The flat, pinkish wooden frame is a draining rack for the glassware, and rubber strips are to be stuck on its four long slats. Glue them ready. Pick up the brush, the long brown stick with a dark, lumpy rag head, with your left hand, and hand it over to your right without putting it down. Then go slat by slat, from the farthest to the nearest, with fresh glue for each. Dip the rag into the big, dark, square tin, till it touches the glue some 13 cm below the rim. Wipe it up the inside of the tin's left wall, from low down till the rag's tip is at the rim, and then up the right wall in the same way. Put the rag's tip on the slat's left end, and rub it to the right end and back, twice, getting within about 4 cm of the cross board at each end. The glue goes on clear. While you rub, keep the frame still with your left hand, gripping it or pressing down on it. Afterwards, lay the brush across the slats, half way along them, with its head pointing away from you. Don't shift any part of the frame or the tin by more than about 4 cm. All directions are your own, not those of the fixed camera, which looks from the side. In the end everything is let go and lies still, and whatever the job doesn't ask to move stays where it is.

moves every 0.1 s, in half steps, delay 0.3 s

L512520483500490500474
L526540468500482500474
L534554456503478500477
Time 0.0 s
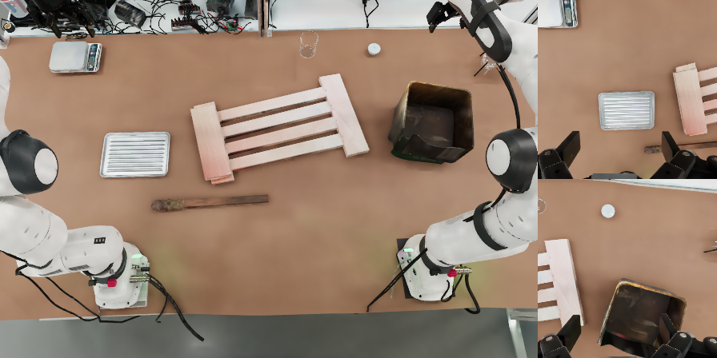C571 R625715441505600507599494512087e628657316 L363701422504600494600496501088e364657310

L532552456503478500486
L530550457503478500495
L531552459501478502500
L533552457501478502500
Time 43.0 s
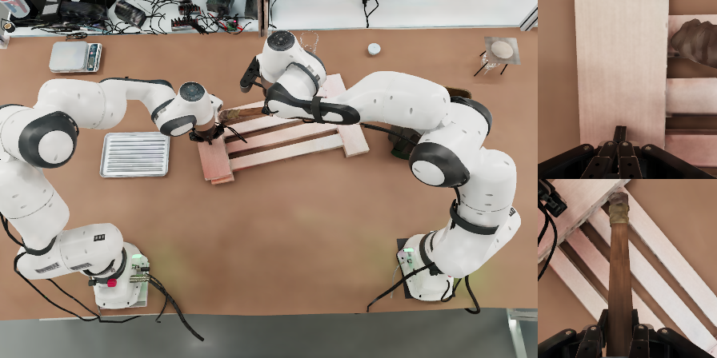C571 R497771405495600503540500591029e592675331 L438810394500600501596500527000e367672334

L500518500
L500518500
L500518500
L500518500
L500518500
L500518500
L500518500
L500518500
R516500498500506500490 L500518500
R532502493500510500490 L500518500
R557502486500516500490 L500518500
R569500482500520503490 L500518500
R568500483501520502490 L500518500
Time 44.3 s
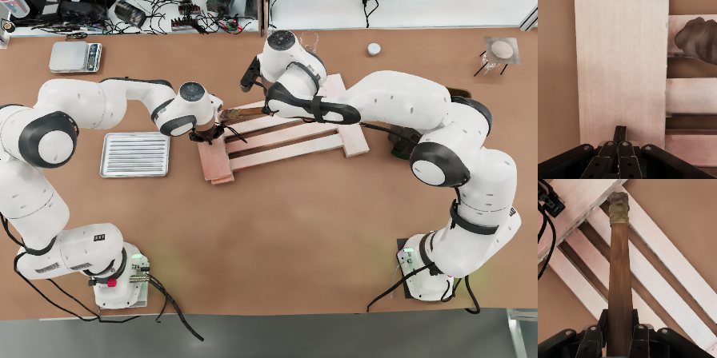C571 R499771405496600502543500590029e593674331 L438810394500600501596500527000e367672334

R566500485501522502490 L500518500
R567502482500524500490 L500518500
R566502485501522502490 L500518500
R569500488501522502490 L500518500
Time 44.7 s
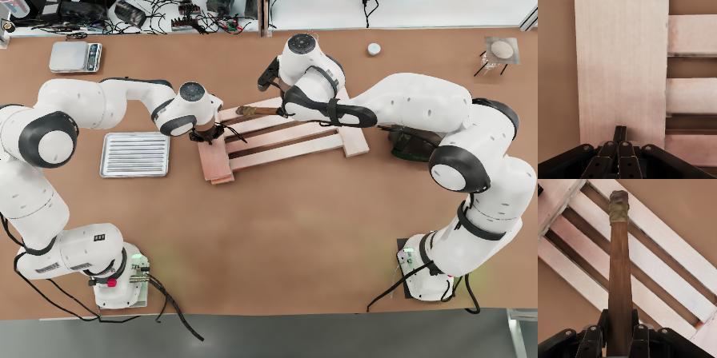C571 R512771403496600503555500583029e600667325 L438810394500600501596500527000e367672334

R567502486501524502490 L500518500
R567502486501524502490 L500518500
R568500491501524502490 L500518500
R568500491500526503490 L500518500
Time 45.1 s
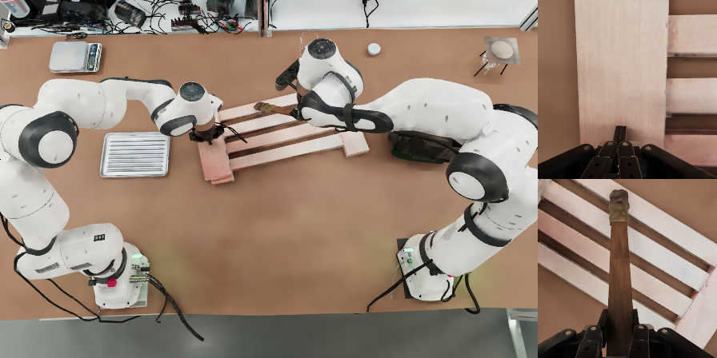C571 R525772400497600504569499573029e607662319 L438810394500600501596500527000e367672334

R562500493500524503490 L500518500
R564502494501526502490 L500518500
R565502496500528500490 L500518500
R557502499500522500490 L500518500
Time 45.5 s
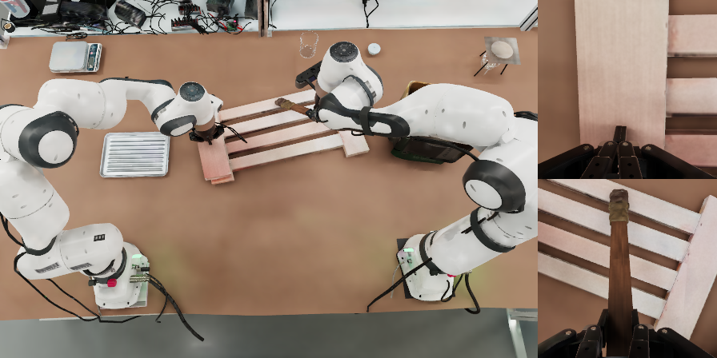C571 R539772399497600504581500559029e613658312 L438810394500600501596500527000e367672334

R558500504501524502490 L500518500
R561502501501530502490 L500518500
R555500503501522502490 L500518500
R538500501501514502490 L500518500
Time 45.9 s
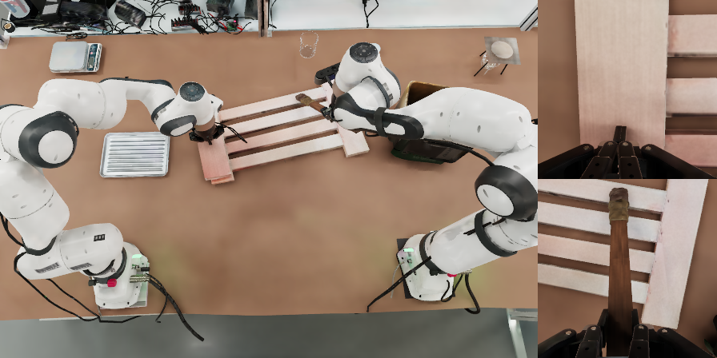C571 R551772399498600504590500543029e617656308 L438810394500600501596500527000e367672334

R523502500501512502490 L500518500
R496504495501498502490 L500518500
R467502493501482502490 L500518500
R432502487500472500490 L500518500
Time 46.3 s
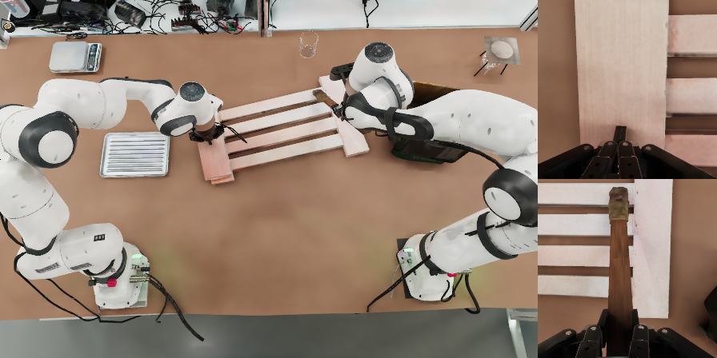C571 R561773400499600505596500529029e620655305 L438810394500600501596500527000e367672334

R428502492500470500490 L500518500
R449502499500476500490 L500518500
R449500499500478500490 L500518500
R440500500500472500490 L500518500
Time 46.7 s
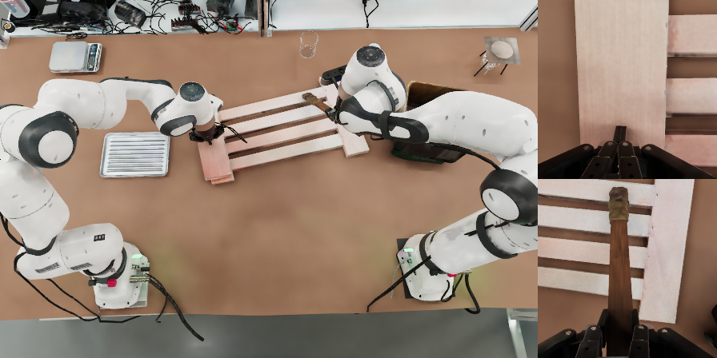C571 R553773398498600505591500542029e618655306 L438810394500600501596500527000e367672334

R436500501498474501490 L500518500
R439502506498476501490 L500518500
R441500512500474500490 L500518500
R433500508500474500490 L500518500
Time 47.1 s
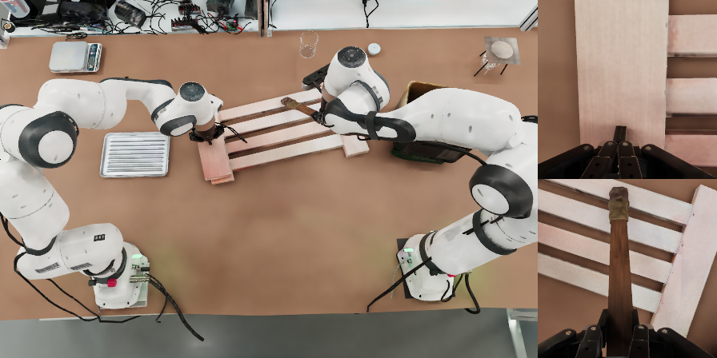C571 R540773397497600505581499558029e614657311 L438810394500600501596500527000e367672334

R433502508499476498490 L500518500
R435500514500476500490 L500518500
R431500515500474500490 L500518500
R428500515498476501490 L500518500
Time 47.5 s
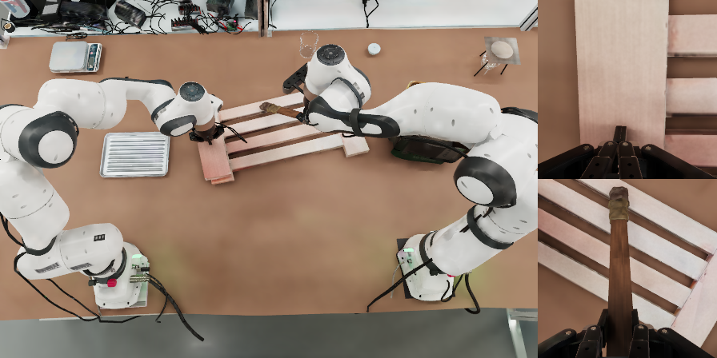C571 R529774398496600504570500571029e609660316 L438810394500600501596500527000e367672334

R432500517497476500490 L500518500
R431500518500476500490 L500518500
R432502517500478500490 L500518500
R441502515500482500490 L500518500
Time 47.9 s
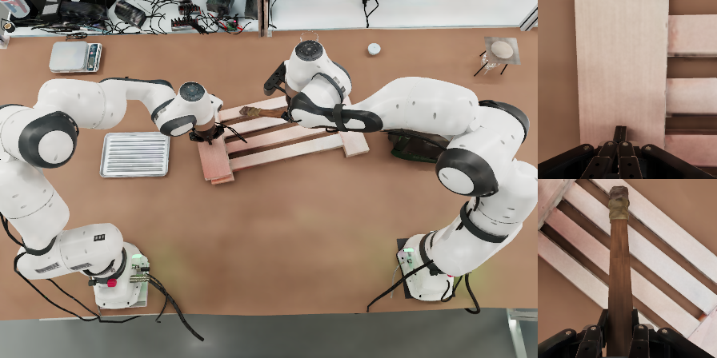C571 R515774401495600503556500583029e602665323 L438810394500600501596500527000e367672334

R466500511499488498490 L500518500
R496458505 L500518500
R517418499 L500518500
R516430498 L500518500
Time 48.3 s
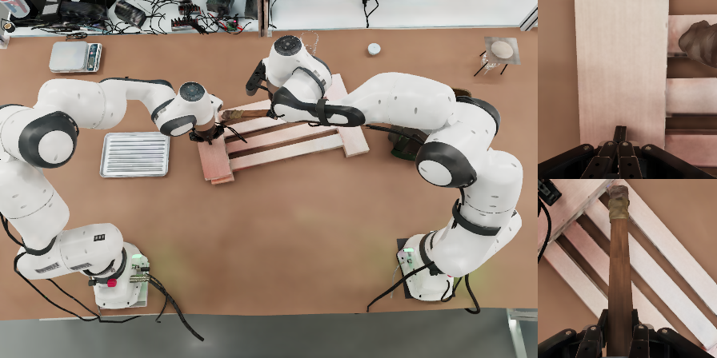C571 R500774404495600502542500591029e595673330 L438810394500600501596500527000e367672334

R506478495 L500518500
R496520498 L500518500
R497512502 L500518500
R500492500 L500518500
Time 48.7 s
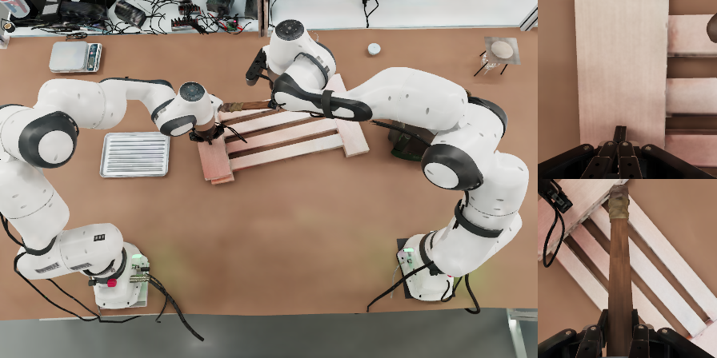C571 R502762405496600502541500591029e597671328 L438810394500600501596500527000e367672334

R502496499 L500518500
R500506497 L500518500
R498506501 L500518500
L500518500
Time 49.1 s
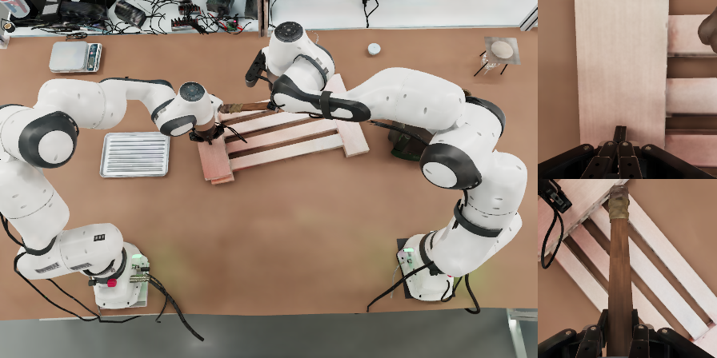C571 R501763405495600502541500591029e596671329 L438810394500600501596500527000e367672334

L500518500
L500518500
L500518500
L500518500
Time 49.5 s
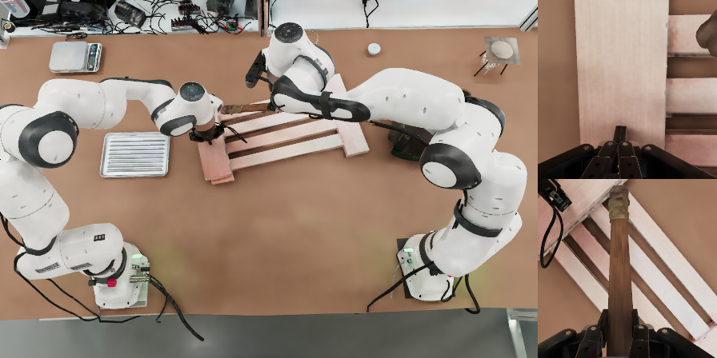C571 R502764405495600502540500591029e597671328 L438810394500600501596500527000e367672334

R517490489499506498490 L500518500
R537478479498514497490 L500518500
R559466468496518495490 L500518500
R563464464496518495490 L500518500
R562470466496520495490 L500518500
R560470467496520495490 L500518500
R561466468495520496490 L500518500
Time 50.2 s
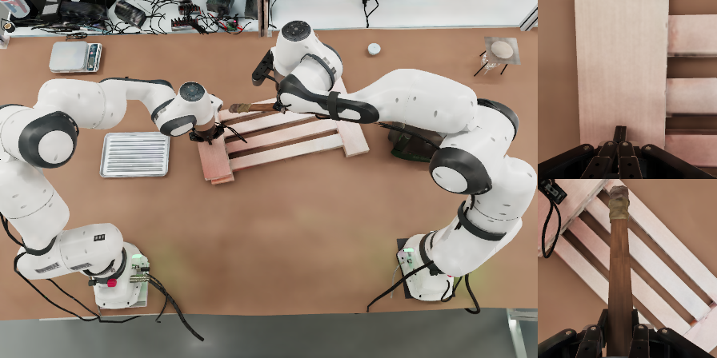C571 R509759401497600500549501587029e600667324 L438810394500600501596500527000e367672334

R563464470494522495490 L500518500
R564466472494522495490 L500518500
R561468471494522495490 L500518500
R561468471495522496490 L500518500
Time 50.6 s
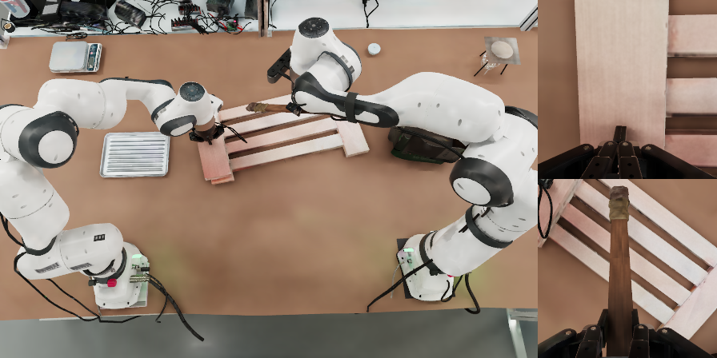C571 R521753395500600497562502579029e607661316 L438810394500600501596500527000e367672334

R563466474495522496490 L500518500
R563466474495522496490 L500518500
R565464476492522496490 L500518500
R564466479492522496490 L500518500
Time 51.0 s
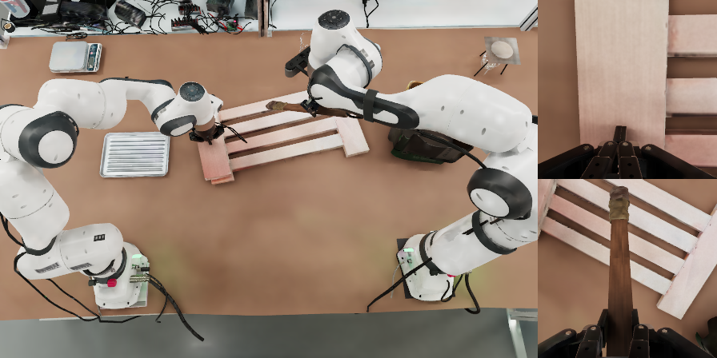C571 R533746390502600493574503568029e613657309 L438810394500600501596500527000e367672334

R564466482492522496490 L500518500
R562466483493522498490 L500518500
R562464483493522498490 L500518500
R565464486493524498490 L500518500
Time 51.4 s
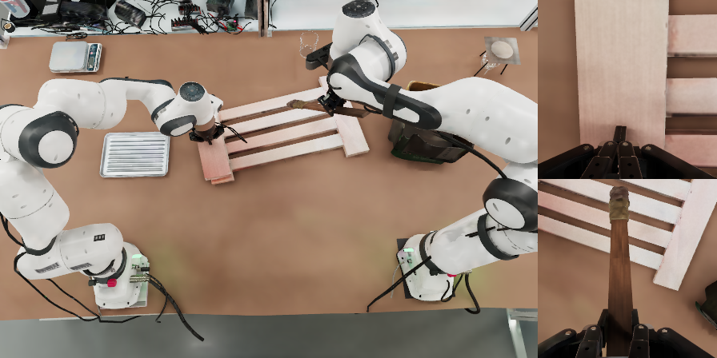C571 R546738386503599487584505555029e619654302 L438810394500600501596500527000e367672334

R566468487493524498490 L500518500
R564468489492522499490 L500518500
R564468489492522499490 L500518500
R564466492492522499490 L500518500
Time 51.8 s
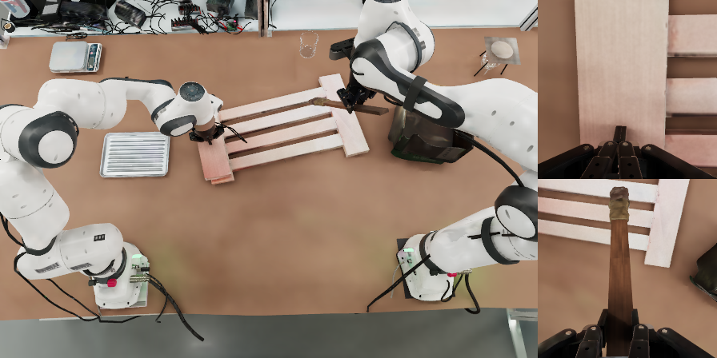C571 R558731384501598482592506539029e624653297 L438810394500600501596500527000e367672334

R566466495492522499490 L500518500
R566466495492522499490 L500518500
R565468496493522500490 L500518500
R565468496494520499490 L500518500
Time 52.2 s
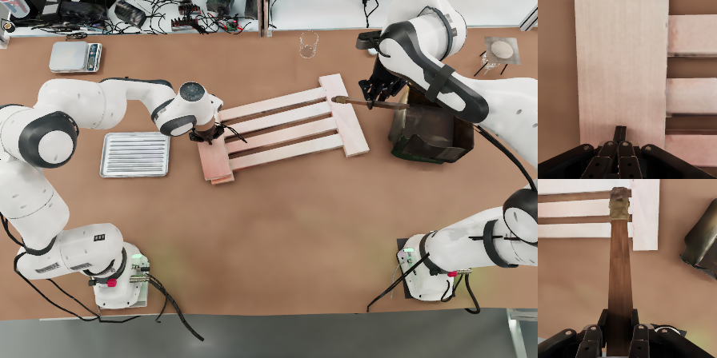C571 R571724383498597476597508524029e627653293 L438810394500600501596500527000e367672334

R565470496494520499490 L500518500
R566470497493520500490 L500518500
R567474499493518500490 L500518500
R569474498493516500490 L500518500
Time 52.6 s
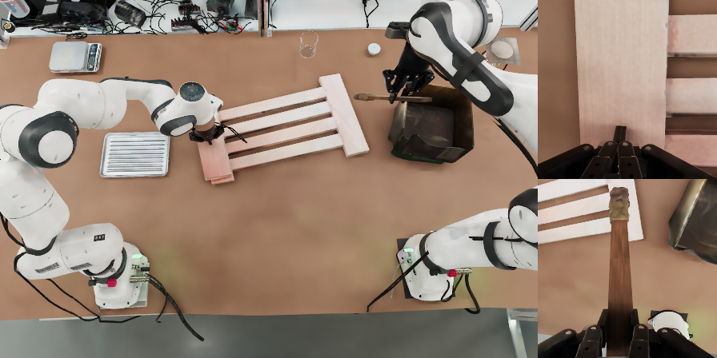C571 R585717383494596473599509508029e630653291 L438810394500600501596500527000e367672334

R566476497494516499490 L500518500
R569478498496514501490 L500518500
R572480495496514501490 L500518500
R572482495496512501490 L500518500
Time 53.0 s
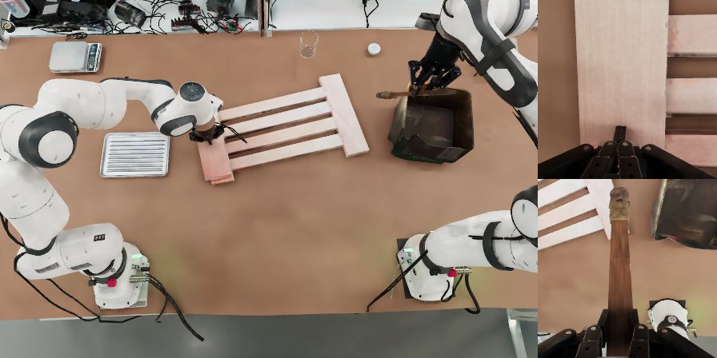C571 R598712383489595469599510495029e632653290 L438810394500600501596500527000e367672334

R571486491497508500490 L500518500
R572492488497504500490 L500518500
R572494485497504500490 L500518500
R572508485 L500518500
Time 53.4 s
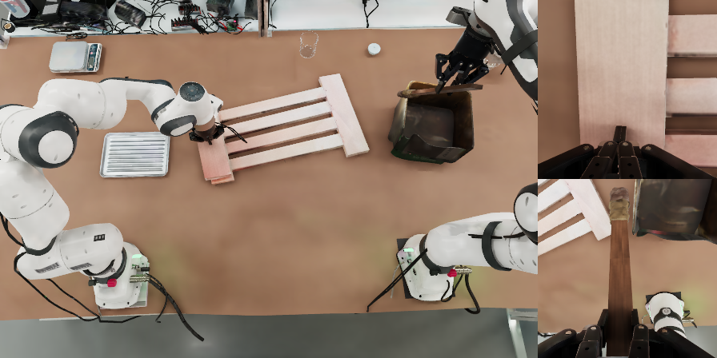C571 R613708383484594468598511485029e633653289 L438810394500600501596500527000e367672334

R568522483 L500518500
R562530483499500496490 L500518500
R542548488 L500518500
R523564490 L500518500
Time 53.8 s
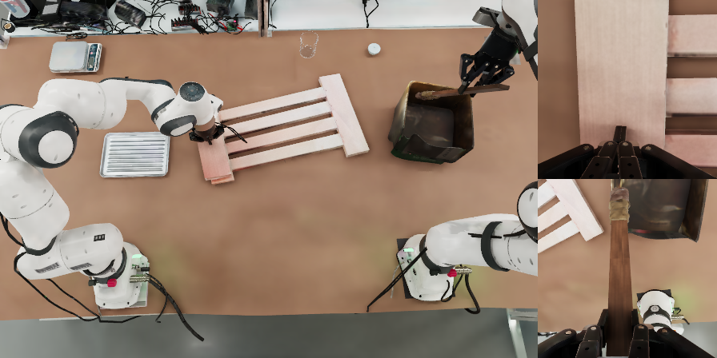C571 R627708381483593467598511482029e635653288 L438810394500600501596500527000e367672334

R514576492 L500518500
R512574493500500497490 L500518500
R511570494 L500518500
R505574494499500496490 L500518500
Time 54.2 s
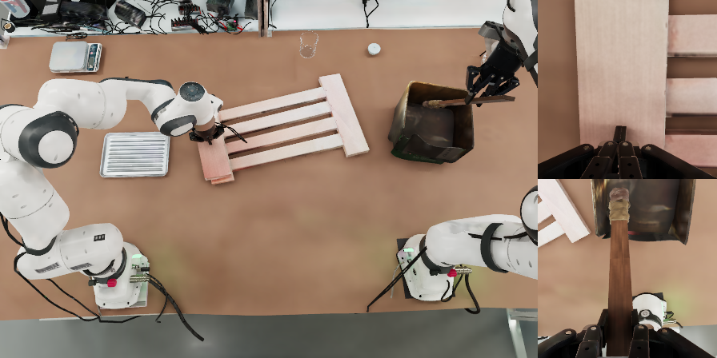C571 R635718379484593467598510482029e636653285 L438810394500600501596500527000e367672334

R507576492 L500518500
R506572495 L500518500
R508572497500500497490 L500518500
R508570497 L500518500
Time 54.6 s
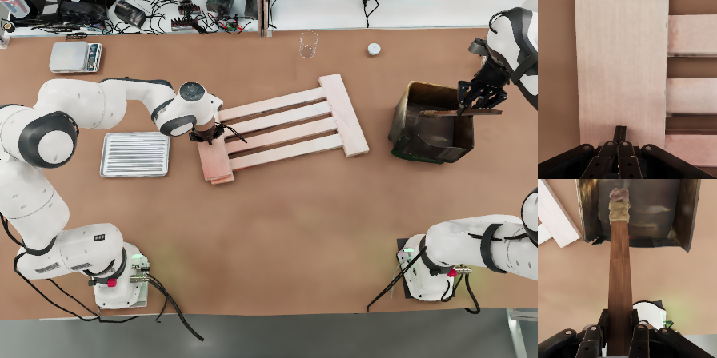C571 R636733379486593467598509482029e636653285 L438810394500600501596500527000e367672334

R506566495 L500518500
R505544496 L500518500
R503526498 L500518500
R494502502502500503490 L500518500
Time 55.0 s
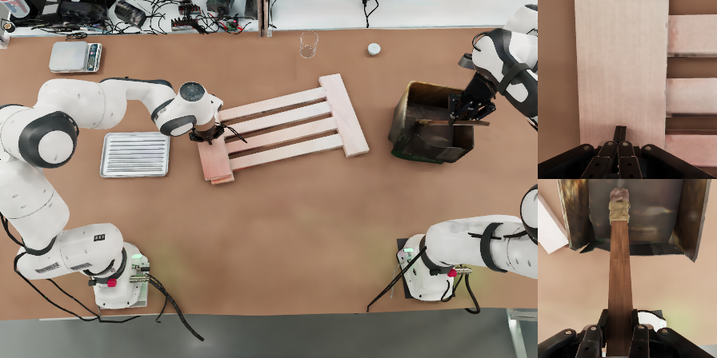C571 R637747378486593466598508482029e636653286 L438810394500600501596500527000e367672334

R485492504502498509490 L500518500
R470486507502500516490 L500518500
R462482509502500519490 L500518500
R468494507503500513490 L500518500
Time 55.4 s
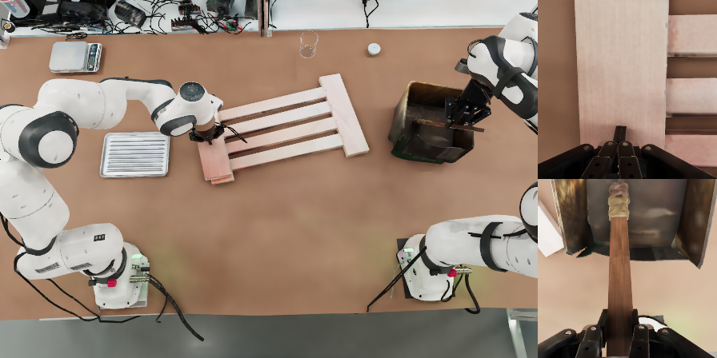C571 R636751379485593468598510483029e636653287 L438810394500600501596500527000e367672334

R481504502 L500518500
R489480498 L500518500
R487450500 L500518500
R486414498 L500518500
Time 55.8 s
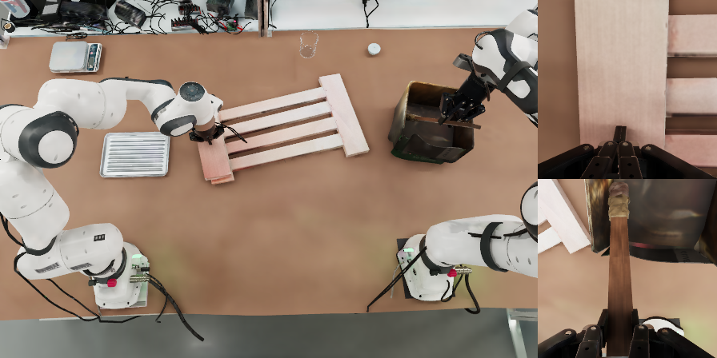C571 R630749380475592469596520483029e636653287 L438810394500600501596500527000e367672334

R489404496 L500518500
R490406497 L500518500
R490410497 L500518500
R488420497 L500518500
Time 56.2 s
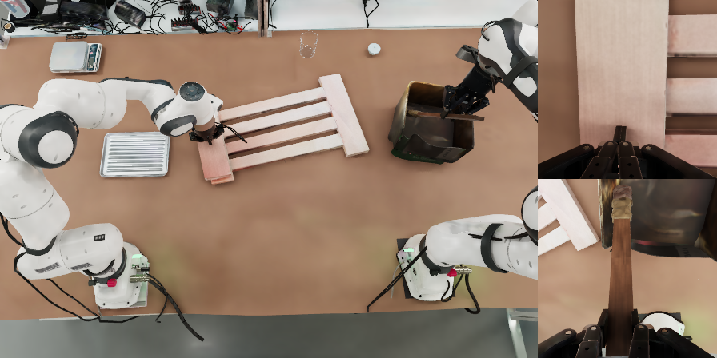C571 R628738381475592470596520483029e636653285 L438810394500600501596500527000e367672334

R486430498 L500518500
R492464499 L500518500
R499490498 L500518500
R502508499 L500518500
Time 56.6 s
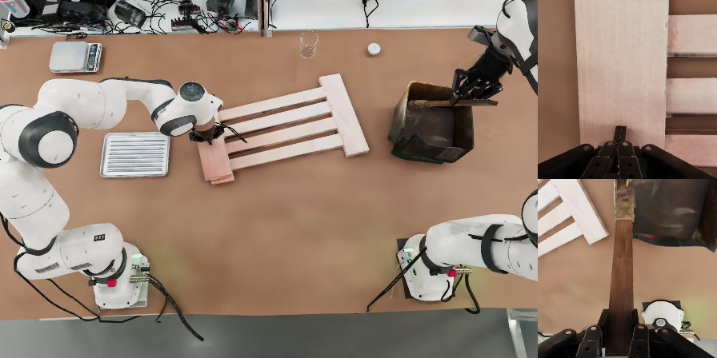C571 R626720381475592470596521483029e636653284 L438810394500600501596500527000e367672334

L500518500
L500518500
L500518500
L500518500
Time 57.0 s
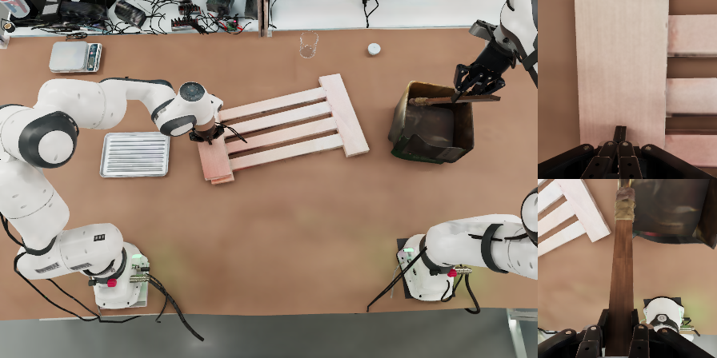C571 R625717381475592469596520483029e636653285 L438810394500600501596500527000e367672334

L500518500
L500518500
L500518500
L500518500
L500518500
L500518500
R515514496500500493490 L500518500
R531530494498500484490 L500518500
R541550494497500477490 L500518500
R539558495497500477490 L500518500
R539562495497500477490 L500518500
R539562495499500478490 L500518500
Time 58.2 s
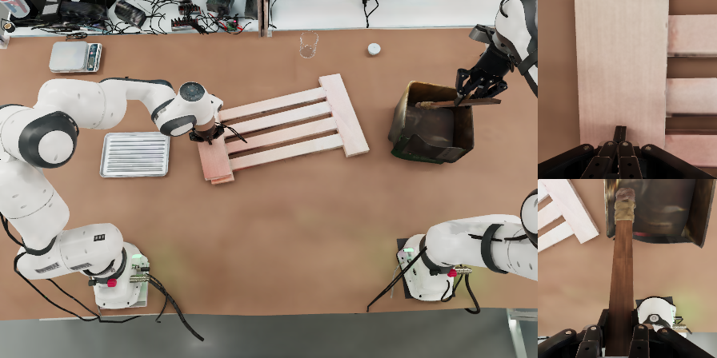C571 R630721380483593468598512483029e635653284 L438810394500600501596500527000e367672334

R538564497499500478490 L500518500
R535564496497500480490 L500518500
R536564495497500480490 L500518500
R539562498498500481490 L500518500
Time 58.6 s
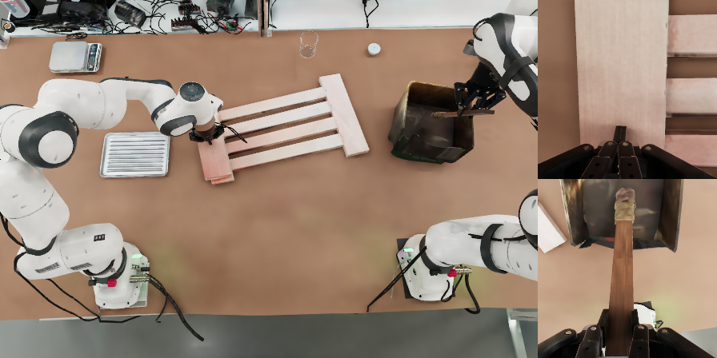C571 R638734379498594466598496482029e635653284 L438810394500600501596500527000e367672334

R529544498499500488490 L500518500
R522522499498500494490 L500518500
R523508500499500496490 L500518500
R521484501 L500518500
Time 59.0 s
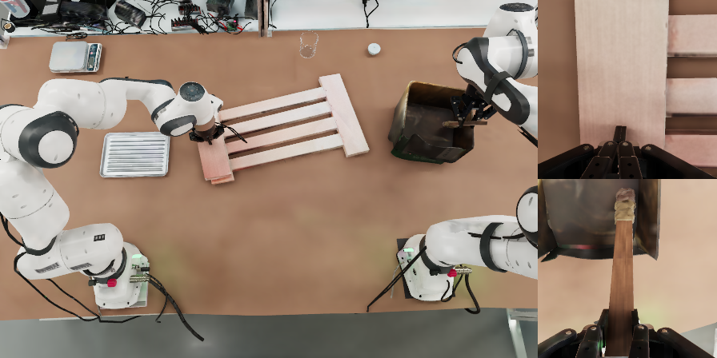C571 R645746377511593464597482483029e634653286 L438810394500600501596500527000e367672334

R517462499 L500518500
R516424498 L500518500
R515406496 L500518500
R513402497 L500518500
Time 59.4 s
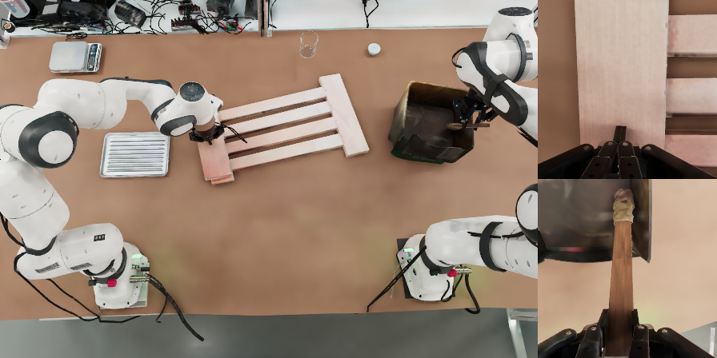C571 R649746377513592464596480483029e634653286 L438810394500600501596500527000e367672334

R513410500 L500518500
R514422499 L500518500
R514430499 L500518500
R509438498500498507490 L500518500
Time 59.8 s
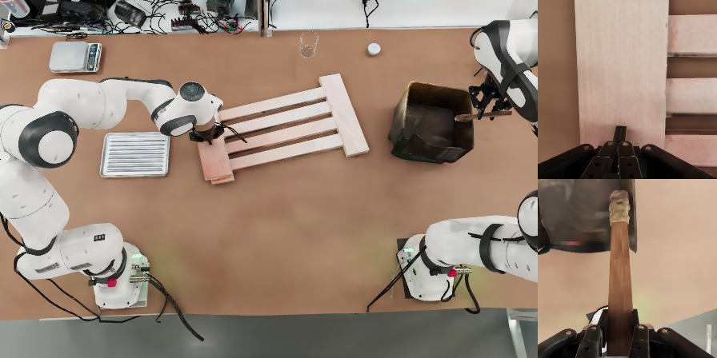C571 R651728376513592464596480482029e634653283 L438810394500600501596500527000e367672334

R497440500502494516490 L500518500
R466458501505486519490 L500518500
R440476503505478516490 L500518500
R432490504506480511490 L500518500
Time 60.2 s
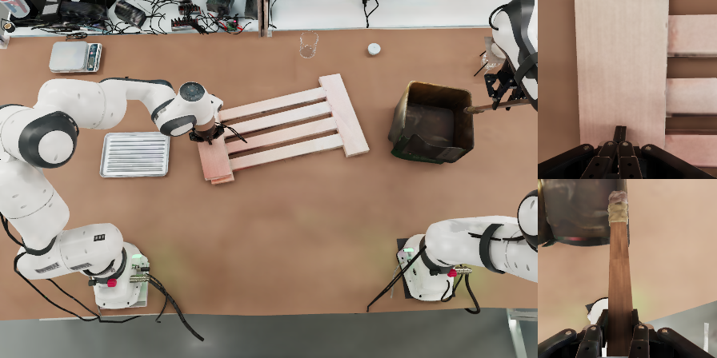C571 R653714376511593465597483484029e634653283 L438810394500600501596500527000e367672334

R439500506505480506490 L500518500
R439506509505478506490 L500518500
R426512509505478506490 L500518500
R428514507505480506490 L500518500
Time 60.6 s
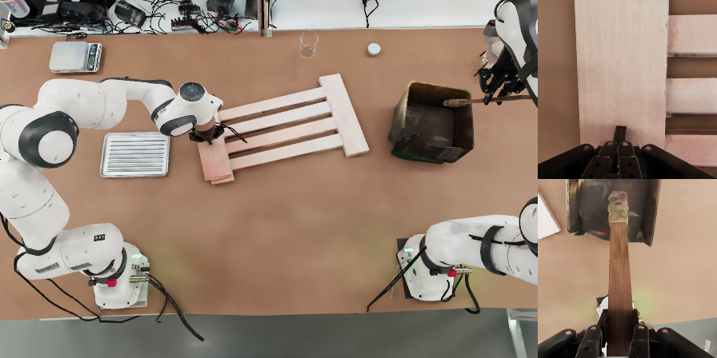C571 R642709376506595469600493497029e634653281 L438810394500600501596500527000e367672334

R434516505505480506490 L500518500
R432518507504480505490 L500518500
R429518506504482505490 L500518500
R434520505504484505490 L500518500
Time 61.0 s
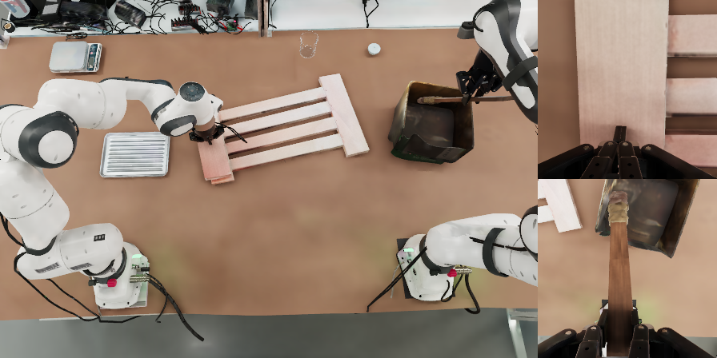C571 R628711378506596473599497512029e634653280 L438810394500600501596500527000e367672334

R434522505505484504490 L500518500
R432524504504482502490 L500518500
R431524502502482503490 L500518500
R431524502502484503490 L500518500
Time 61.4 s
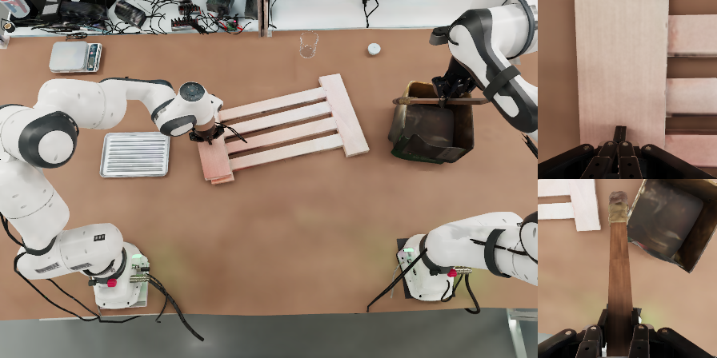C571 R614715378507597477597499525029e634653279 L438810394500600501596500527000e367672334

R432524507502486503490 L500518500
R431526505502486503490 L500518500
R432526504502486503490 L500518500
R432526504504486502490 L500518500
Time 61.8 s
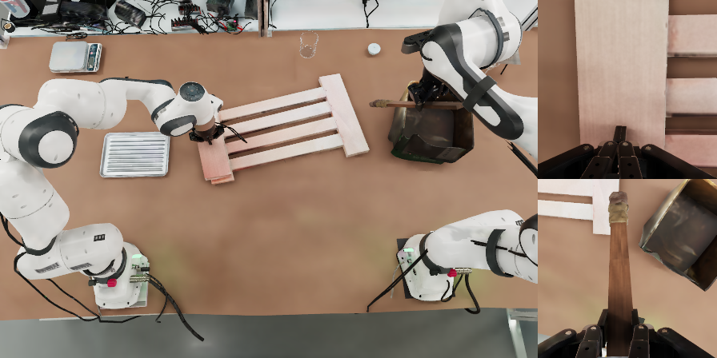C571 R600720378509598480593499537029e633653280 L438810394500600501596500527000e367672334

R431526502504486502490 L500518500
R431526502502486503490 L500518500
R432528504502486503490 L500518500
R432528507502486503490 L500518500
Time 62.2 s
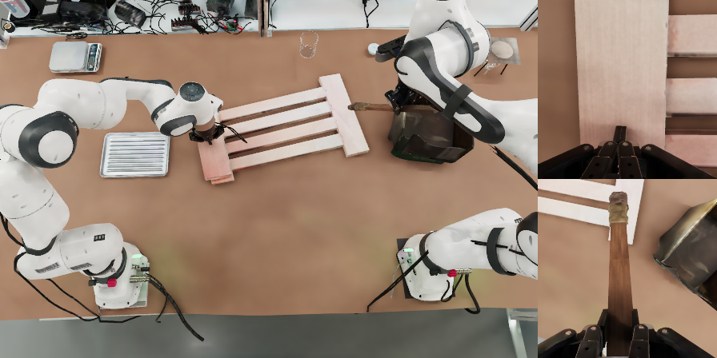C571 R588724379509598483589499546029e631653282 L438810394500600501596500527000e367672334

R432526507502486503490 L500518500
R432526507502486503490 L500518500
R432526509502486503490 L500518500
R430526508502486503490 L500518500
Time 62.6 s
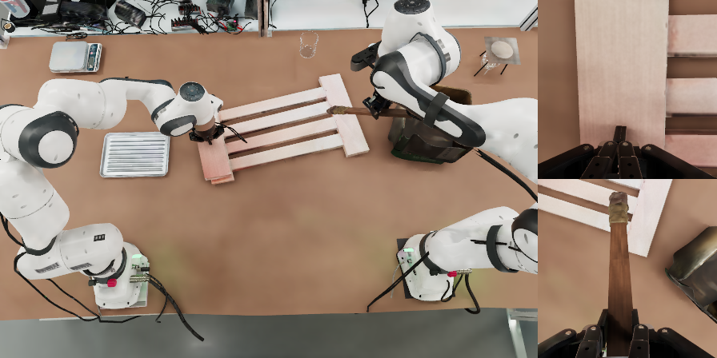C571 R573730379510599487583499556029e628653286 L438810394500600501596500527000e367672334

R430524508502486503490 L500518500
R432524509502486503490 L500518500
R433524511501486502490 L500518500
R433526514501486502490 L500518500
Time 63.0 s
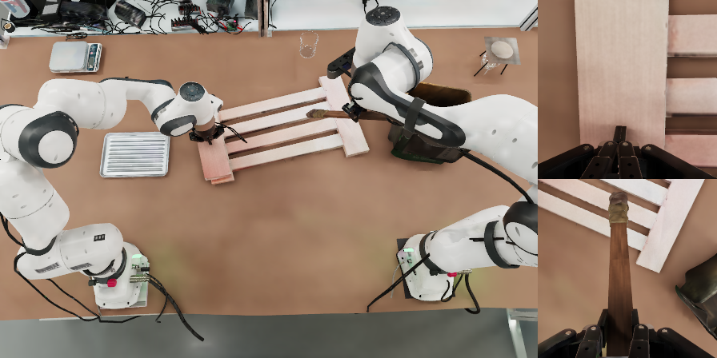C571 R559736380509599490577500564029e624653292 L438810394500600501596500527000e367672334

R431526515502486503490 L500518500
R431524512502486503490 L500518500
R433524511502486503490 L500518500
R433526514501486502490 L500518500
